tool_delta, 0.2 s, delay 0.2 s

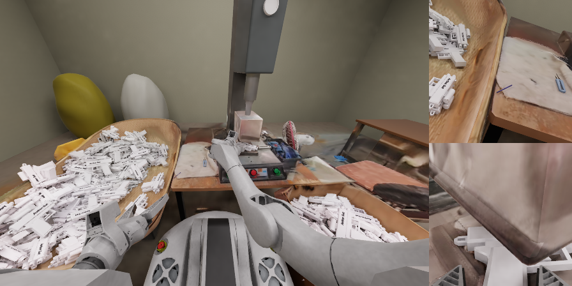R 168 462 751, 45 46 77, 86 0 -50, 60. L -236 440 321, 1 40 91, 94 -31 13, 119. Base. Camera 581, 1 49 87, 100 -1 0

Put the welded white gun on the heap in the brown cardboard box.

R499501502500500500460 L500500500500500500460 B500500500
